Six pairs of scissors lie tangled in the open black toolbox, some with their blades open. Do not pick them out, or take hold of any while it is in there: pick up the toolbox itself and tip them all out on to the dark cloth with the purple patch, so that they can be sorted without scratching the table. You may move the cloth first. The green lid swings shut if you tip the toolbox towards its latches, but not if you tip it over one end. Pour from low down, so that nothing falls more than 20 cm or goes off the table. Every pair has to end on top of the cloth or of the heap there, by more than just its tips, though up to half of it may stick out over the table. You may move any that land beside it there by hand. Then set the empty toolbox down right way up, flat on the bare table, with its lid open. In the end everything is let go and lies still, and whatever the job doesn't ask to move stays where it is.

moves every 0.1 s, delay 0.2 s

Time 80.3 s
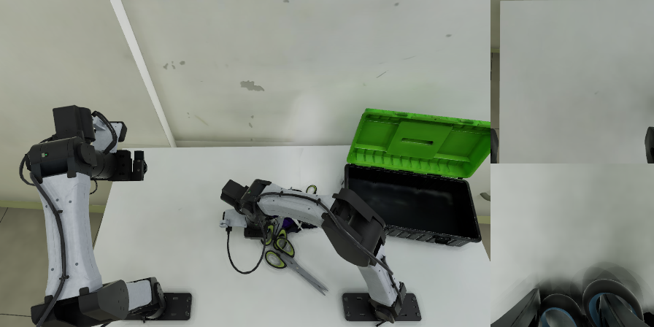C558 R503730330497600498503502600039 L421657345502589546600498499098

R503494500
R501494501
R499494501
R497495501
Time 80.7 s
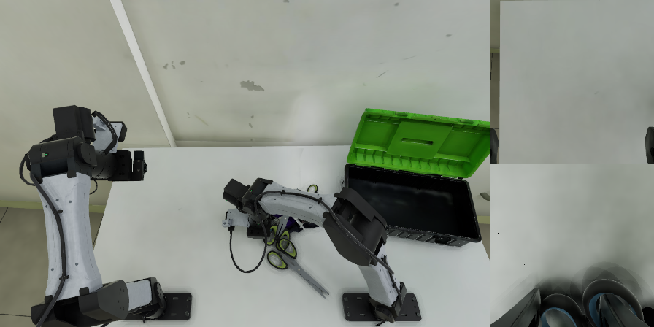C558 R505729330500600498503503600039 L421657345502589546600498499098

R496496501
R495497502
R495498501
R495499501
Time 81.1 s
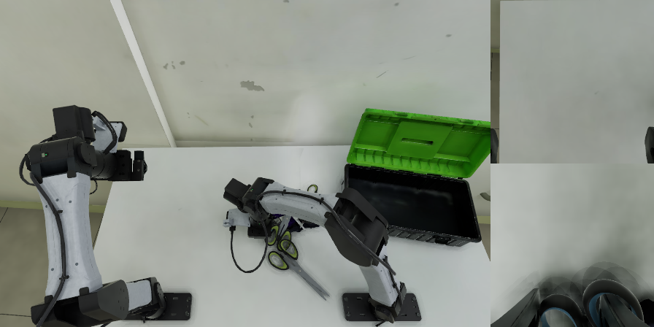C558 R505728330500600498503502600039 L421657345502589546600498499098

R495499502
R496499502
R496499502
R496499502
R496499502
R497499501
R498499501
hold
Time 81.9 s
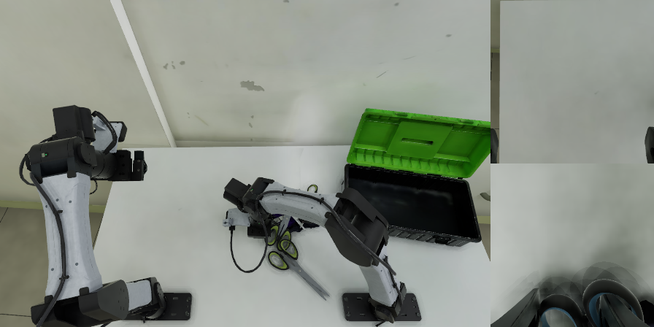C558 R505728330499600498503502600039 L421657345502589546600498499098

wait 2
R499496500
R499492500
R502489503
R506487504
R512491505
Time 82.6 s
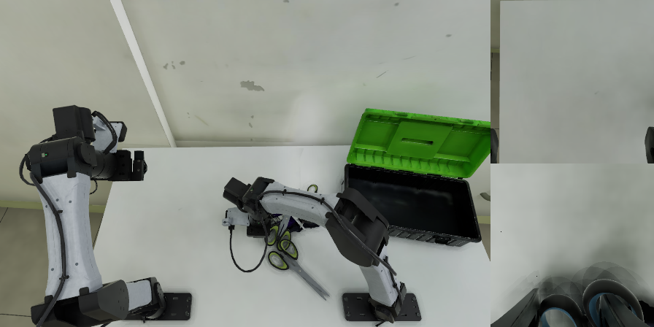C558 R504727331498600499503501600039 L421657345502589546600498499098

R517496508
R516503506
R516509502499501497490
R512511497498500497490
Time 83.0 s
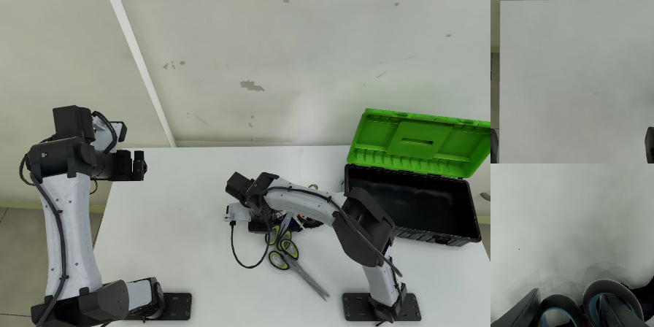C558 R506723334496600501504499600039 L421657345502589546600498499098

R509509496498500497490
R506506497
R506506497
R506506497
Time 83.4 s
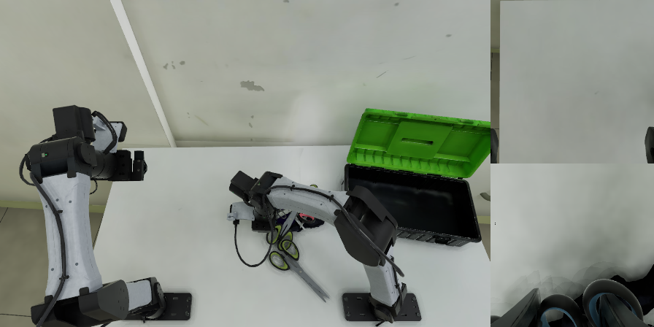C558 R508725334497600501503499600039 L421657345502589546600498499098

R506506497
R506505497
R505504498
R504503499
R503503499
